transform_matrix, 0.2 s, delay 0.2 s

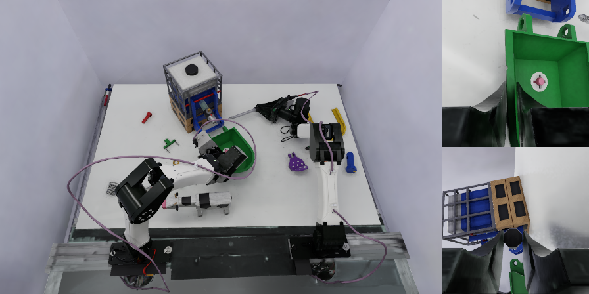R 602 -160 45, 63 76 -14, -20 -2 -98, 22. L 338 52 80, 82 24 -52, 46 -81 35, 10. Camera -169 60 981, 52 -3 -86, -3 -100 2
right matrix: 0.749 -0.198 0.633 0.602 -0.648 -0.016 0.762 -0.160 -0.141 -0.980 -0.140 0.045; gripper: 0.022
left matrix: 0.342 0.463 0.818 0.338 0.528 -0.814 0.240 0.052 0.777 0.350 -0.523 0.080; gripper: 0.010

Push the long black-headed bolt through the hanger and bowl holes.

right matrix: 0.782 0.009 0.623 0.609 -0.623 0.006 0.782 -0.147 0.004 -1.000 0.011 0.057; gripper: 0.000
left matrix: 0.343 0.463 0.817 0.338 0.529 -0.814 0.239 0.052 0.776 0.350 -0.524 0.080; gripper: 0.000
